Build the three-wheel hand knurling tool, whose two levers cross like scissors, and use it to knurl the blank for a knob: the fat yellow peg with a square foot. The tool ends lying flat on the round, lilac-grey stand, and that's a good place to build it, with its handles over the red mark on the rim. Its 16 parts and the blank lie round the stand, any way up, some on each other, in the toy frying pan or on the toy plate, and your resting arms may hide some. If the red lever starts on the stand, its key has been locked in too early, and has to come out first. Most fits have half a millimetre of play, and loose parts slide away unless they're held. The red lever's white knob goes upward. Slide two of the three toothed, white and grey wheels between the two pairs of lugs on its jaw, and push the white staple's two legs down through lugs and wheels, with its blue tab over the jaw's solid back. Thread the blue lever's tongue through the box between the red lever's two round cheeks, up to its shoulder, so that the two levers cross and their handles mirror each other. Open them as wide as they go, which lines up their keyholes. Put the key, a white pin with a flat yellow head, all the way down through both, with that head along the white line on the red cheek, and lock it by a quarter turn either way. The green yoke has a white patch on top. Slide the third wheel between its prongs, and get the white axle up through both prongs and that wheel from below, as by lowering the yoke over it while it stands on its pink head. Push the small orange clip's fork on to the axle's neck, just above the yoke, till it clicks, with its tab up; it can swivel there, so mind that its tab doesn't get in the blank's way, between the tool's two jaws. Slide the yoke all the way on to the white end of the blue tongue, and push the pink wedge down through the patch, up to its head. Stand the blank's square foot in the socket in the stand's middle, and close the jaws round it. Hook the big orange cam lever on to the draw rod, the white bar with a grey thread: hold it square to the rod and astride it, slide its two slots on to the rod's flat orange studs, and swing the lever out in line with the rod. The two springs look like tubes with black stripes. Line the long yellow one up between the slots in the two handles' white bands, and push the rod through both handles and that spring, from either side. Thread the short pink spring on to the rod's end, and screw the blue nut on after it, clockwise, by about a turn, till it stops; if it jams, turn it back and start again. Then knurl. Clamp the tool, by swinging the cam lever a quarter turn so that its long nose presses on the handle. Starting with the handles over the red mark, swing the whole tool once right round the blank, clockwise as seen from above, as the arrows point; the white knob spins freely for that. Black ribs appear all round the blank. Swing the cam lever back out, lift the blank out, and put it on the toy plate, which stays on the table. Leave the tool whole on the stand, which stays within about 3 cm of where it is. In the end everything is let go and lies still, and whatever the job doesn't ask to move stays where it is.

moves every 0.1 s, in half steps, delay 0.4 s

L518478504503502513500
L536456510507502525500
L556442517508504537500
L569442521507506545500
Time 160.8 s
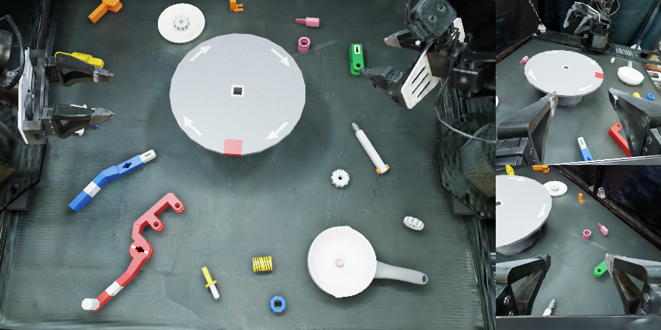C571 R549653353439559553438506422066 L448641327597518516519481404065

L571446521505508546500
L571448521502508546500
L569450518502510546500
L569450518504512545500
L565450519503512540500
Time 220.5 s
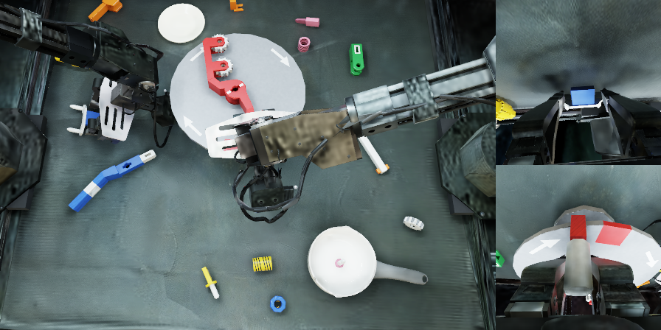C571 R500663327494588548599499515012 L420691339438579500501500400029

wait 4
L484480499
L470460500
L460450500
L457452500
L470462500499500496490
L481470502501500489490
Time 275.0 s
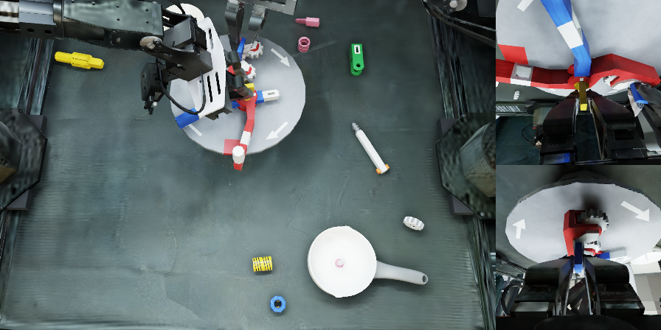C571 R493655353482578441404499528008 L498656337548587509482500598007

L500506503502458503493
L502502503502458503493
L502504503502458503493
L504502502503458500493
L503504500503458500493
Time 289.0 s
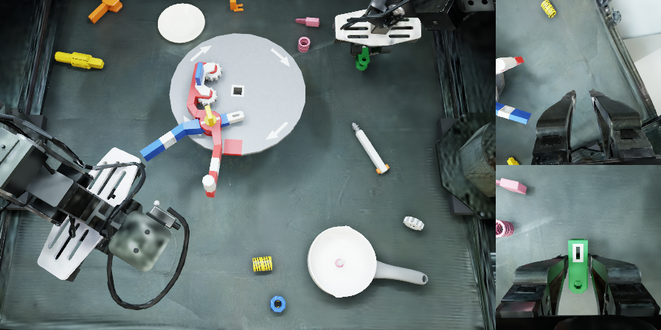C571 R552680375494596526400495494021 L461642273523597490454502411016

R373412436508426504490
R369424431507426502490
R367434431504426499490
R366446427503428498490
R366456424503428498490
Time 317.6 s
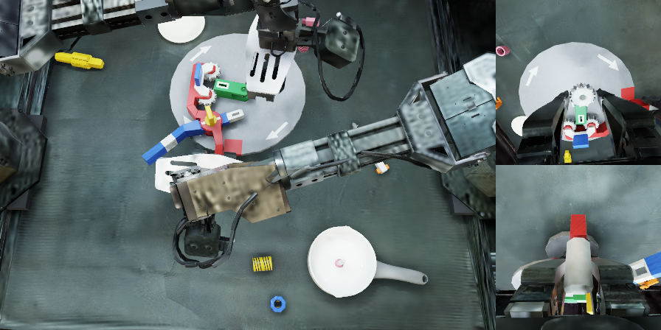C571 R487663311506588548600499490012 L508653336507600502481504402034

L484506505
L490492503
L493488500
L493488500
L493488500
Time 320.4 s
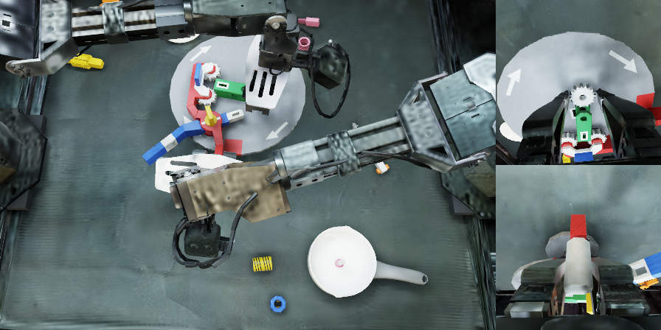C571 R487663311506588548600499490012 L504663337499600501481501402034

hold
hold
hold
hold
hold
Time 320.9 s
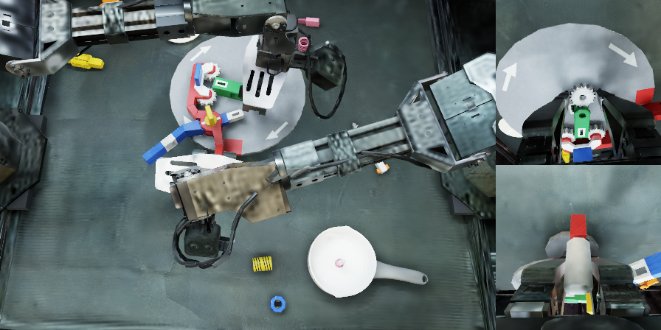C571 R487663311506588548600499490012 L502663337496600501481500402034

hold
hold
hold
L499506498
L500506500
L500506500
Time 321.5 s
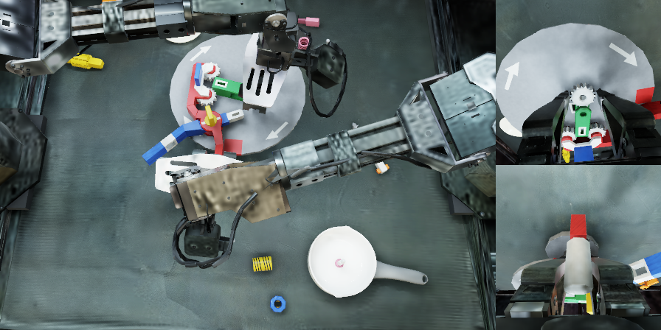C571 R487663311506588548600499490012 L502662337496600501481500402034

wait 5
L493502500499502498490
L487502503500504497490
L482498503499504496490
L476498505500504497490
L474498505499504498490
L475496507499504498490
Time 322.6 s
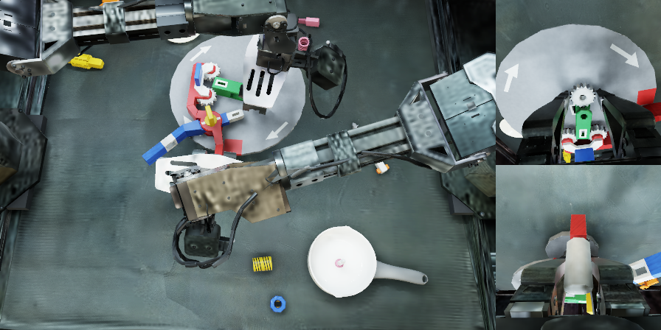C571 R487663311506588548600499490012 L502663337497600501479501402034

L479498506
L478500507500500500490
L476500508499502498490
L482500506
L488500504
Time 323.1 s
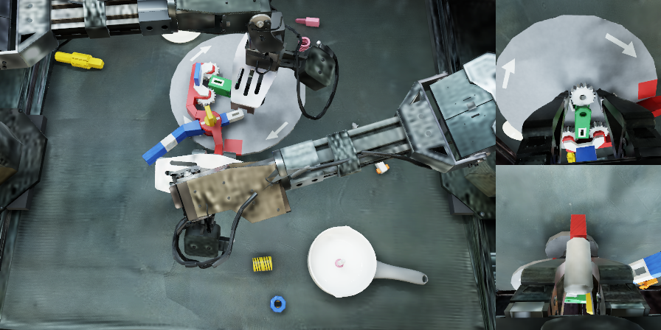C571 R486663311505588548600499490012 L499662337500600501475501403034

L490502500
L490502500
L491500502
L493502500
L496502501
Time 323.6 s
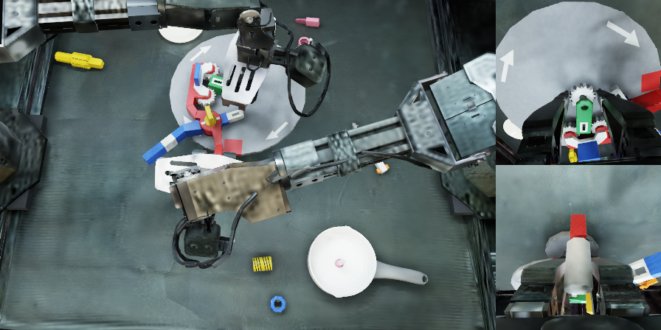C571 R486663311505588548600499490012 L497662338502600501474501403034

hold
hold
hold
L496500501500504500490
L492500499500506500490
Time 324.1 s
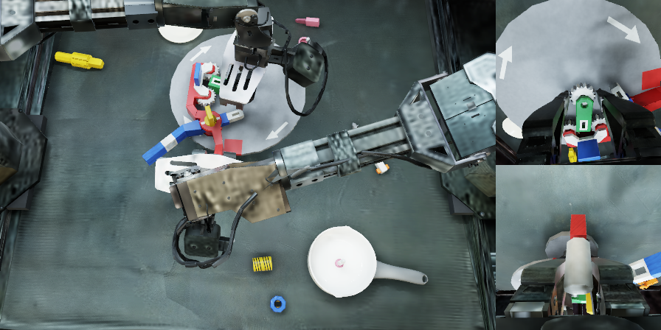C571 R486663311505588548600499490012 L496662339501600501474501403034

L489502499500508500490
L487502500500508500490
L491500502
hold
hold
hold
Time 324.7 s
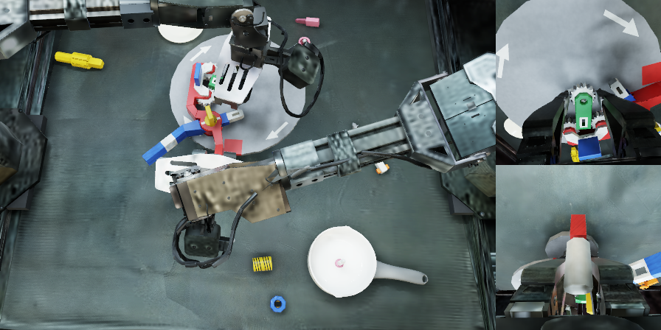C571 R487663311505588548600499490012 L494662339501600501470501404034

hold
L500504503
L500508500
L498508501
L498506501
R494500502 L500506500
R490500503 L500506500
R487500503 L498506501
R484504505 L498506501
R488508504 L500506500
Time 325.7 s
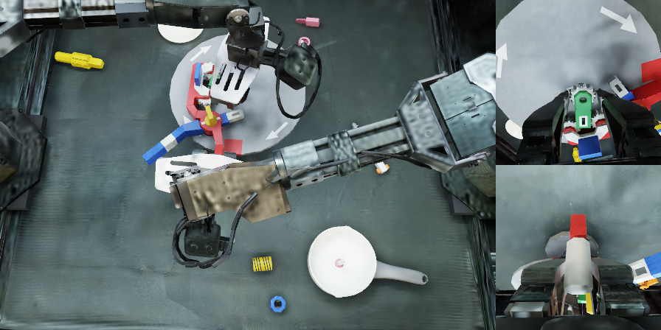C571 R487663311505588547600499490012 L494662339502600501469501405034

R490510507 L498506501
R492508509 L498506501
R492508506 L498506501
R492508506 L500506500
R492508506 L500504500
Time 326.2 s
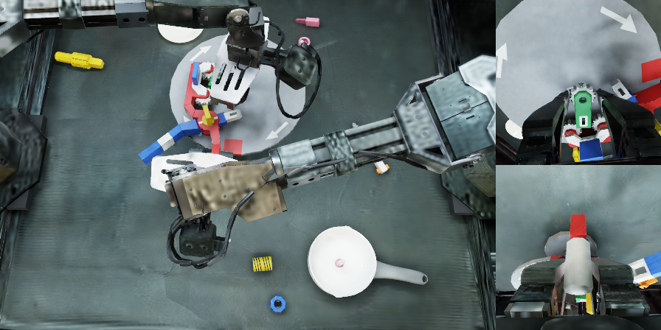C571 R485662311505588547599500489012 L494662339502600501469501405034

R495506506 L498506501
R496504505 L498506501
R498502504 L500504500
L500504503
L498506501
L500504500
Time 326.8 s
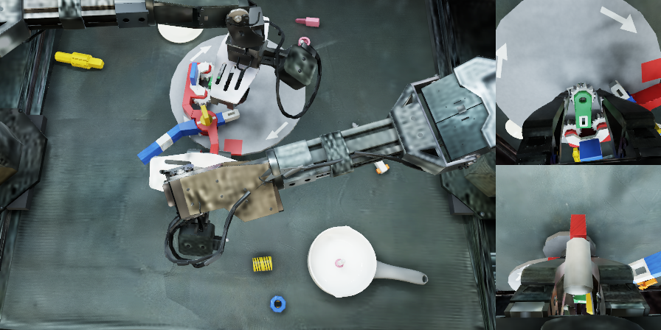C571 R485663311506588547599499490012 L494662339502600501469501405034

L501504502
L500504500
L500504503
L500504500
L500504500
hold
L501504502
L500504500
R499498498498500501514 L500506500
R500500500500500500514 L500506500
R502502499500500500511 L500504500
R500502497 L500504500
L500506500
L500506500
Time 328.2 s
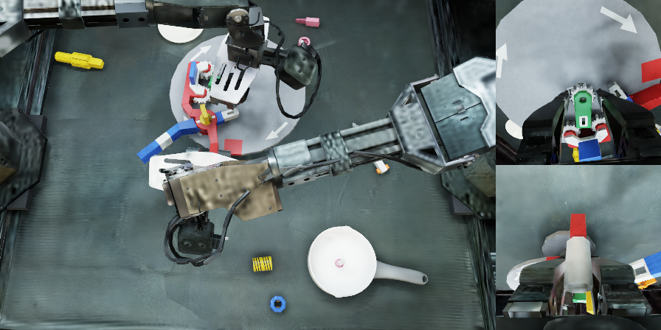C571 R484663312505588548600499490018 L494662339502600501469501405034

L500504500
R500476487 L500504503
R499450476 L500504503
R505430471 L500506500
R510426464498498501500 L500504500
R536406475496498508500 L500504500
R559384488495498514500 L500504500
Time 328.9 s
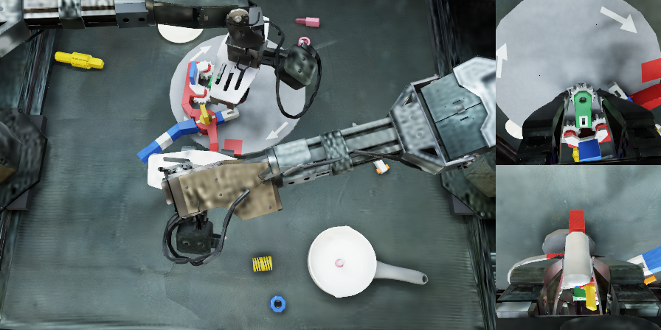C571 R484660312505588548599500489024 L494662339502600501469501405034

R576364500491500522500 L500504500
R584368504489504526500 L500500500
R588376506487506530500 L498502501500500500514
R592382508484508532500 L500502500500500500511
R593388509481510537500 L498474501500500500508
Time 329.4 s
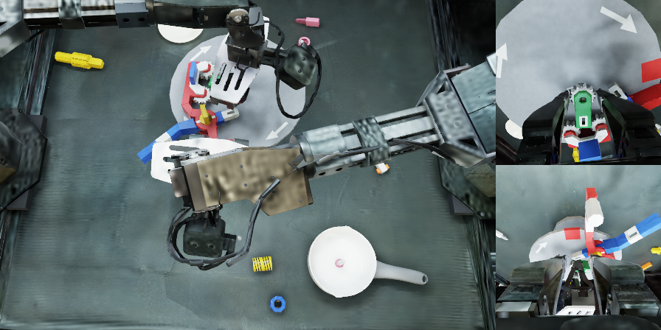C571 R493638309501589545599505488024 L494662339502600501469501405034

R594394511479512539500 L503440498
R596398517476518544500 L512418493500502493500
R598404523472522546500 L517406489500500487500
R601412533468528550500 L538428448503502478481
R600422539463532551500 L556456409504502469481
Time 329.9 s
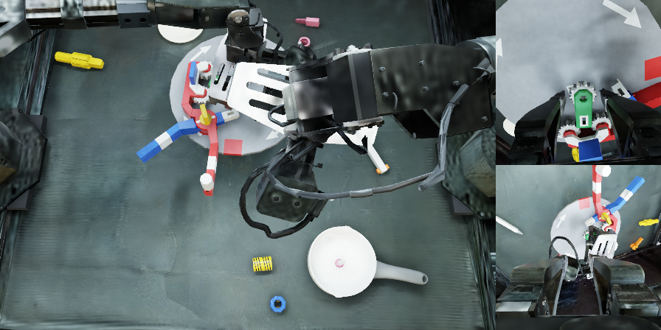C571 R513610312479592534593530479024 L492662339499600500469500405043

R598438546459540552500 L572482374502506466489
R593452549456548551500 L573500358498508468500
R580476552455554547500 L571512362497506470500
R570494555457558543500 L573524366497504472500
R553522560458562534500 L572536370493504475500
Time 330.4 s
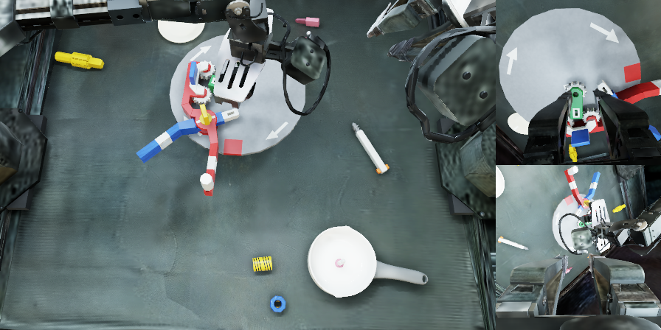C571 R537588319447583519567554449024 L500654330510599502471505404025

R543540563458566527500 L573534368493504475500
R525568569458572517500 L576532369489502473500
R514584575457574513500 L577530368488502471500
R497612578456570501500 L578530375488502471500
R485632582454566492500 L576530382487500473500
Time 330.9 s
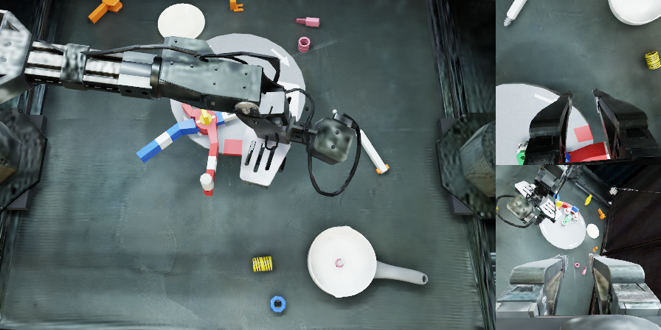C571 R556584332429567523514545412024 L514664303526596499471507405024

R468644577454554482500 L567526396486500475500
R456652571455544474500 L560522411489498479500
R450652563456534468500 L551516431491498482500
R448650557459528466500 L543512447493500485500
R452636549464520467500 L532490463493500488500
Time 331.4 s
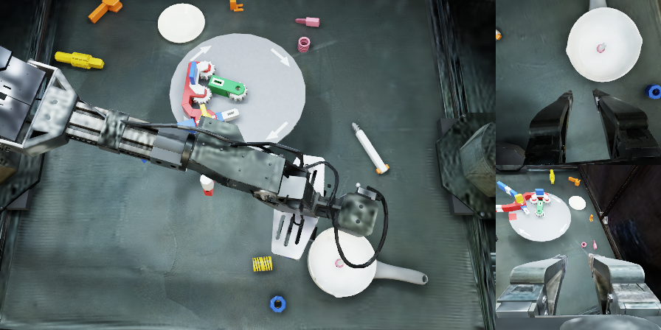C571 R559605348442573536463516408024 L528677281540591492473504404024

R456622541468516469500 L519476473494502489500
R464598532476512475500 L515466476496502491500
R467576526481508482500 L513466477496502491500
R469556522487504487500 L510466477497502492500
R475548519489504489500 L510466480497502492500
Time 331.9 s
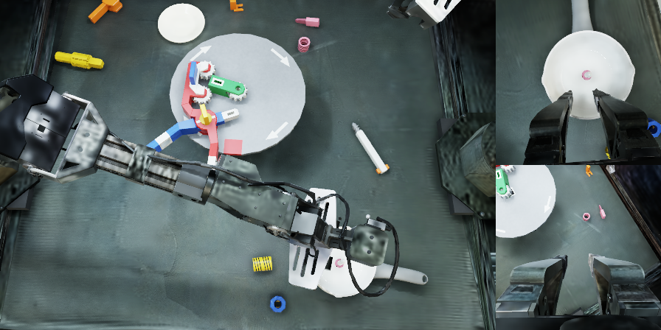C571 R549633359468592522447502415024 L535685274545589490475502403024

R483530513492504493500 L507472480498502494500
R489518509495504496500 L503478485498502494500
R491510504 L503482490
R494510505 L502486499
R494510505 L501488502
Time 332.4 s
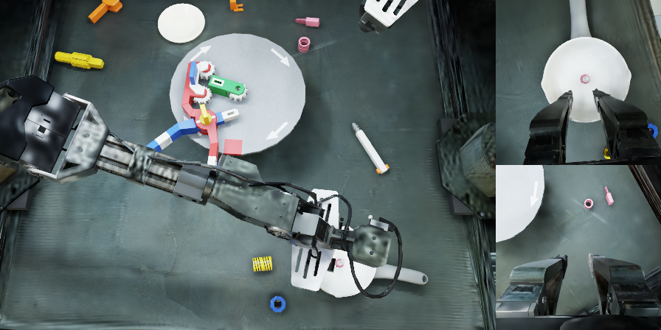C571 R545643362478596514445500416024 L536683273546588489475501403024

R494508505 L498494501
R495508504
R497504502
hold
hold
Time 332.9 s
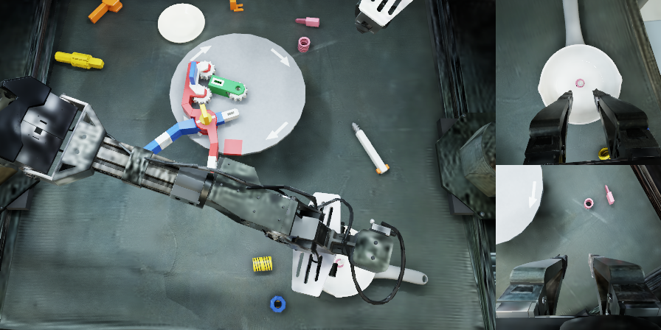C571 R544644362479597513444499417024 L536681271548587488474501403024

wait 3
L506514501
L510530500
L515536496
L516546495
L516548495
L518546497
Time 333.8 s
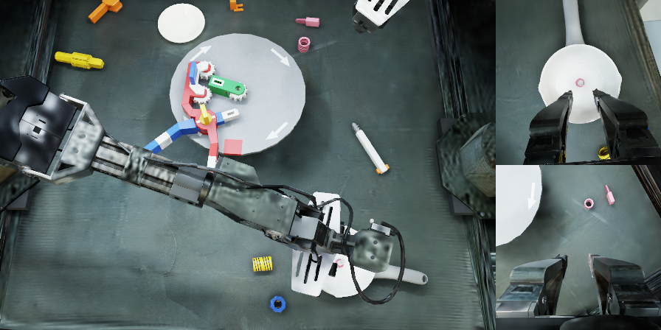C571 R544645363479597513444499417024 L536681271549586488474501403024

L512536499
L507524502
L503518500
L503518500
L503516500
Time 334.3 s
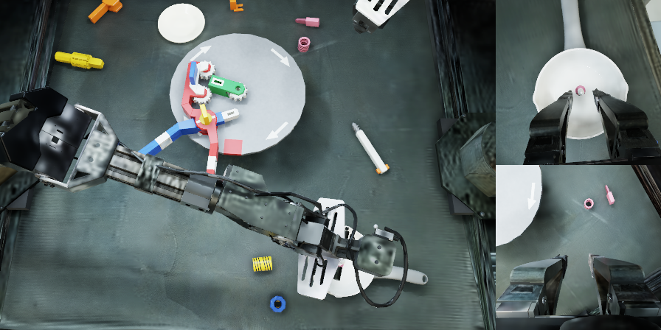C571 R544645363479597513444499417024 L539687270549587488474501403024

L503518500
L503514500
L503506500
L501504502
hold
hold
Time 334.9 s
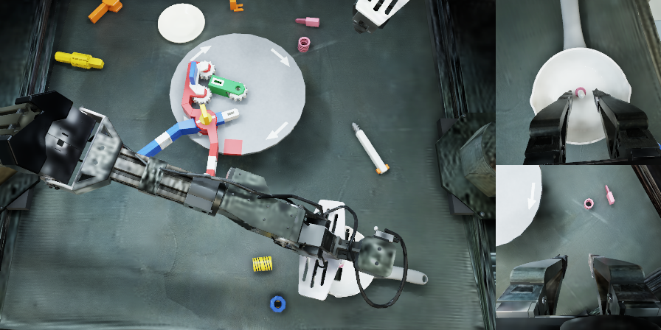C571 R544645363479597513444499417024 L539688270548587488474501403024

hold
L501500502500500500476
L500500503501500502476
L498500501500500500489
L498500501500500500494
L500500503500500500494
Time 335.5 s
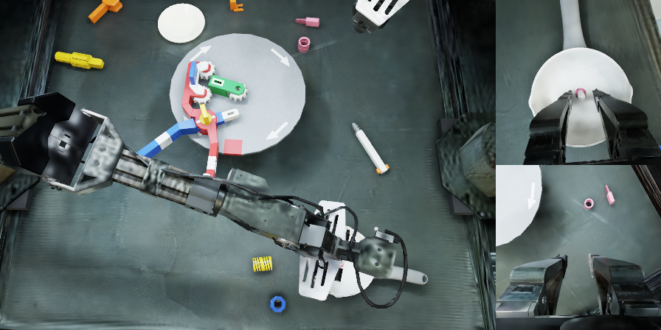C571 R544645363479597513444499417024 L540689270548587488474501403011

L497502502501500502494
L497502502
hold
hold
hold
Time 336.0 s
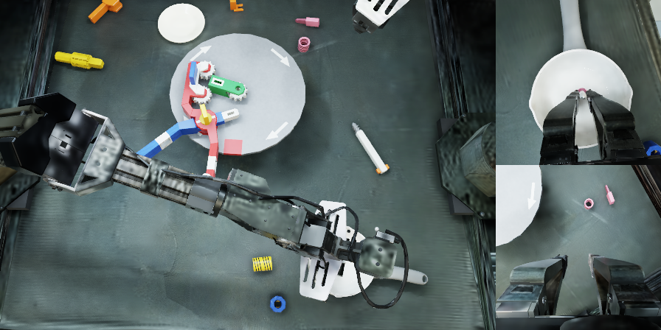C571 R544645363479597513444499417024 L540689270549587488474501403007

hold
L501482502
L499462498
L502444499
L506428498
L499414516496488495494
L494406538496476495494
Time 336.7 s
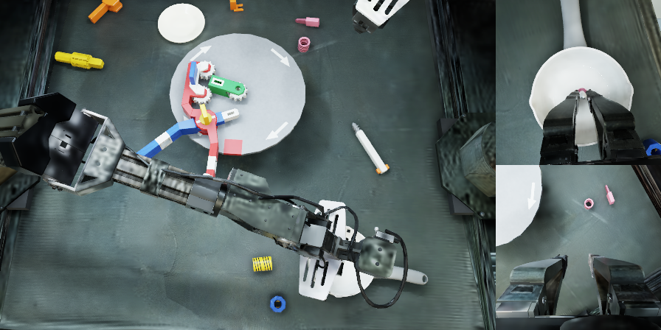C571 R544645363479597513444499417024 L539689270546588489474502403007

L476404574498460497494
L461410600498452501494
L452416618500446503494
L448420623501444502494
L445430625502444499494
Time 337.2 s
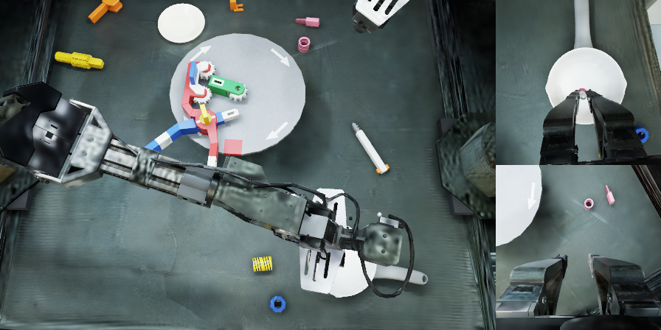C571 R544645363479597513444499417024 L536676276547588495487501401007

L442434625500444497494
L442440625502442496494
L442448628504440495494
L444462618504444495494
L447472609504446495494
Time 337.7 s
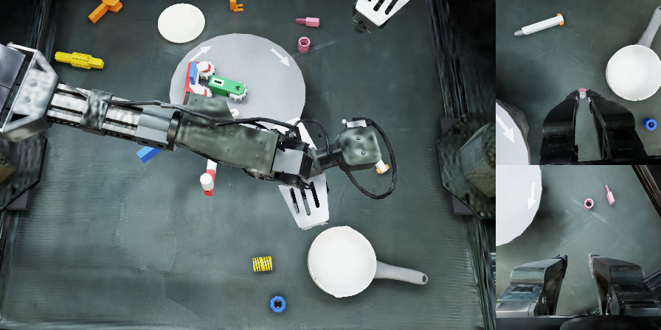C571 R544645363479597513444499417024 L525661303543589515531500405007

L457494588506454498494
L465512570506462501494
L480526540504478502494
L491530517502490503494
L496532505
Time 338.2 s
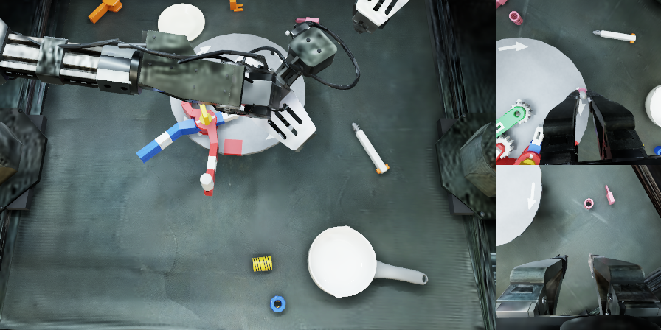C571 R544645363479597513444499417024 L514653329536587534570500428007

L497536500
L498538501
L499534498
L499528498
L500520500
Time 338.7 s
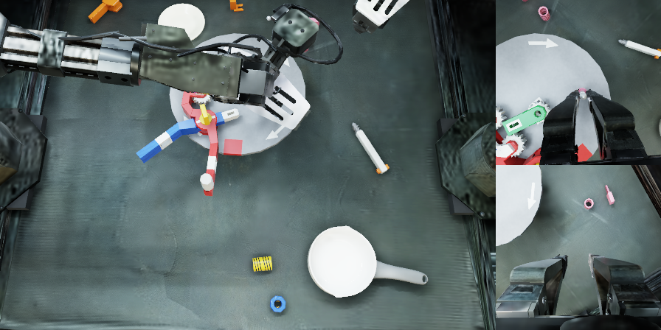C571 R544645363479597513444499417024 L511656334532587539576501436007

L497516500
L499518498
L499516498
L499514498
L499512498
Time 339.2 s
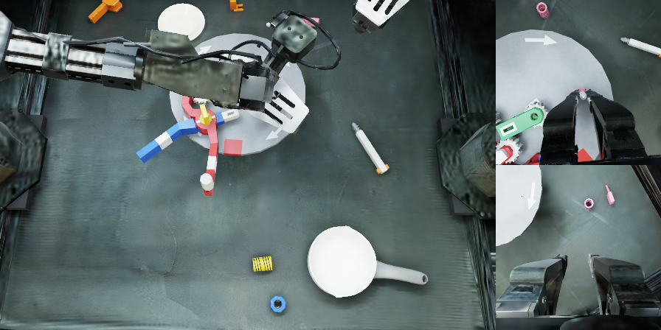C571 R544645363479597513444499417024 L511659335531587539576501436007

L500508497
L499504498
hold
hold
hold
L500502500
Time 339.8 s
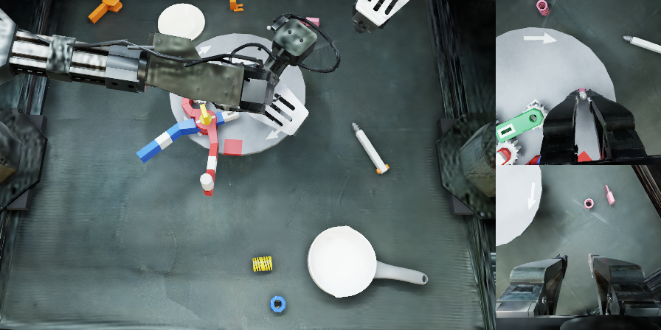C571 R544645363479597513444499417024 L511661335530587539577502436007

L500504500
L500504500
hold
L500504500500500500518
L499504498500500500518
L499502498500500500513
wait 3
L501496502
L494474492
